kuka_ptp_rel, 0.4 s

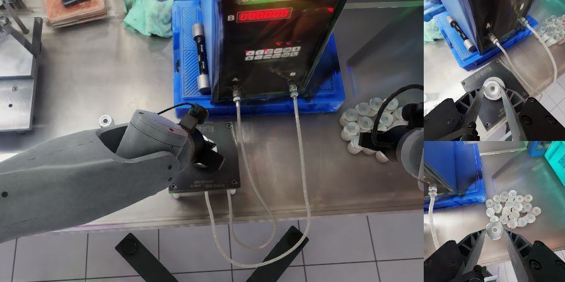R joints 74 -22 -80 -116 149 33 -46, 434 -340 161, 46 -8 -89, -17 -98 0, 30. L joints 141 58 -142 -112 -148 31 33, 437 22 166, 39 -25 -89, -54 -84 0, 29. Camera 173 7 879, 35 -1 -94, -4 -100 0

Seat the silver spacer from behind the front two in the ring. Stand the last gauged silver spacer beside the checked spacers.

R: PTP_REL {A1 -1.88, A2 -4.94, A3 4.94, A4 -1.83, A5 3.16, A6 0.33, A7 1.43}
R: GRIP(16.2)
L: PTP_REL {A1 -1.73, A2 -3.69, A3 1.08, A4 -1.63, A5 0.86, A6 1.51, A7 -0.19}
L: GRIP(16.5)
